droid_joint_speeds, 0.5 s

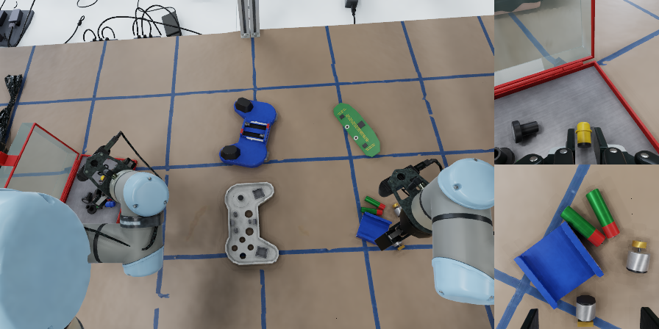R joints 78 -95 145 -140 -91 -40, 338 -313 47, 0 0 -100, 46 -89 0, 87. L joints -93 -122 -134 15 128 -50, 510 383 39, 41 61 -68, 83 -55 0, 20. Camera 171 -12 823, 42 4 -91, -3 -100 -6

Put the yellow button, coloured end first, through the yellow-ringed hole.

[0.00, 0.00, 0.00, 0.00, 0.00, 0.00, 0.00, 0.01, -0.04, 0.01, 0.04, -0.01, 0.01, 0.77]
